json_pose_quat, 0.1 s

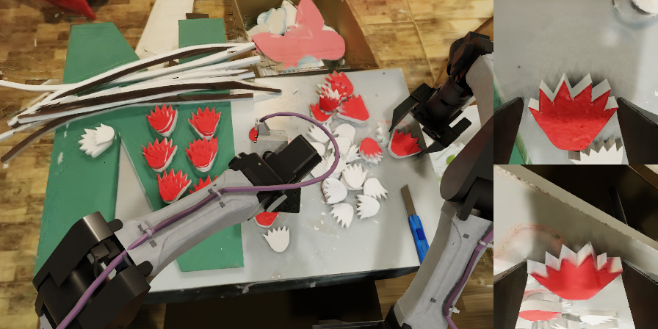R 418 -441 -2, -3 1 -100, -81 -59 2, 82. L 293 -95 5, 36 -9 -93, -15 -99 4, 82. Camera 105 -42 700, 36 -2 -93, -7 -100 0
{"right": {"position": [0.418, -0.441, -0.002], "rotation": [0.003, 0.891, -0.453, -0.017], "gripper": 0.082}, "left": {"position": [0.293, -0.095, 0.005], "rotation": [0.032, 0.980, -0.068, 0.183], "gripper": 0.082}}

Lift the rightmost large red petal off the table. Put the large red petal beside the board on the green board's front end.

{"right": {"position": [0.418, -0.442, -0.002], "rotation": [0.004, 0.891, -0.453, -0.017], "gripper": 0.068}, "left": {"position": [0.292, -0.095, 0.006], "rotation": [0.033, 0.981, -0.068, 0.180], "gripper": 0.068}}
